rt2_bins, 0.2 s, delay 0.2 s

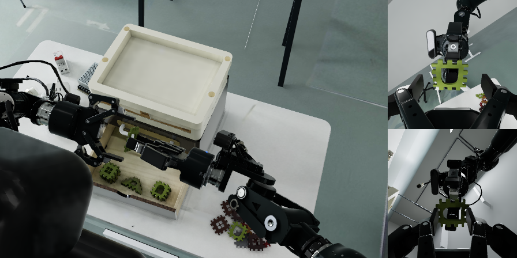R 297 -1 457, 6 100 4, -58 0 81, 47. L 297 17 455, 5 -100 -8, -82 1 -57, 86. Camera 7 -235 1115, 47 17 -86, 35 -94 0

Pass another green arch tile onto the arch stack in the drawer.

0 128 128 128 128 128 128 152 128 128 128 128 128 128 0
